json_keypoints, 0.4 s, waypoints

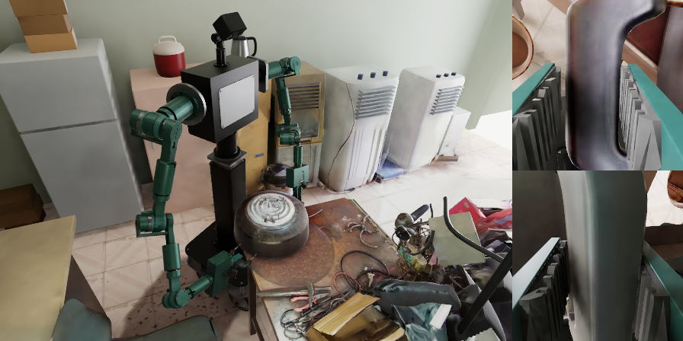R 324 -359 -4, 5 96 -26, 0 -26 -97, 26. L 346 93 27, 24 -31 -92, -6 -95 31, 28. Base. Camera 868 -1000 1015, -48 67 -56, 82 58 0
{"right": {"points": [317.9, -475.0, 27.3, 324.1, -353.3, 18.3, 324.1, -365.3, -26.2]}, "left": {"points": [317.8, 130.4, 137.6, 344.8, 69.9, 34.7, 347.5, 115.3, 19.9]}, "base": [0.0, 0.0, 0.000]}

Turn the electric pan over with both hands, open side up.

{"right": {"points": [318.1, -475.0, 27.6, 324.1, -356.7, 6.1, 324.1, -361.9, -13.3]}, "left": {"points": [316.9, 129.6, 137.1, 343.5, 55.9, 38.5, 347.0, 128.2, 14.8]}}
